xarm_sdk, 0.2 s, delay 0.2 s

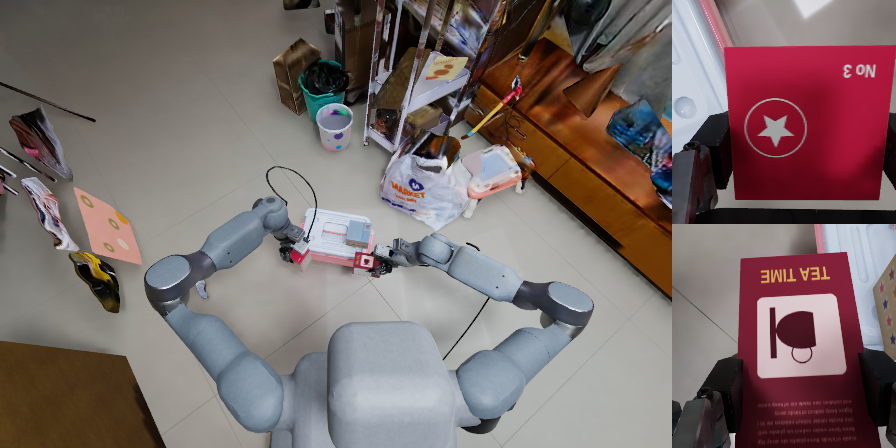R 426 -53 286, 12 62 -77, 98 -21 -1, 56. L 471 208 273, -10 -15 -98, -85 53 1, 67. Camera 32 57 1492, 42 0 -91, -2 -100 -1
right.set_servo_cartesian([426.1, -53.0, 286.0, -179.3, -39.3, 77.7])
right.set_gripper_position(469)
left.set_servo_cartesian([471.2, 208.3, 272.7, 179.5, -10.5, -122.1])
left.set_gripper_position(560)

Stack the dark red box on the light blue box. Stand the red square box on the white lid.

right.set_servo_cartesian([540.1, -28.4, 325.5, -180.6, -40.0, 78.4])
right.set_gripper_position(408)
left.set_servo_cartesian([585.8, 174.6, 291.7, 179.8, -10.2, -104.4])
left.set_gripper_position(505)
